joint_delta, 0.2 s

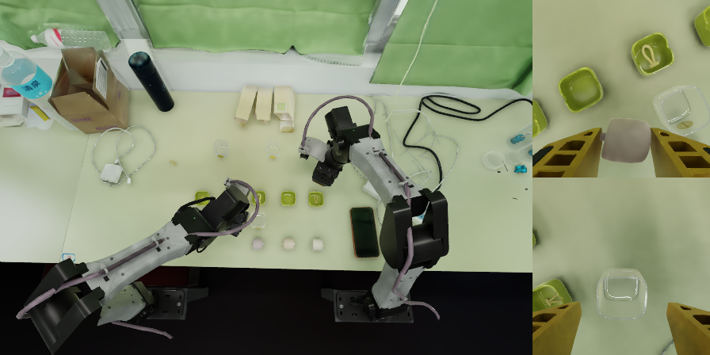R joints 14 115 86 -53 -8 -51, 388 -185 67, 9 18 -98, 91 -41 1, 68. L joints -47 88 51 -29 -8 -21, 247 75 77, 38 -20 -90, -42 -90 3, 36. Camera 70 -26 903, 32 1 -95, 1 -100 -1

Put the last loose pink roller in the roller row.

R497502498500497503499 L435444453465425333488
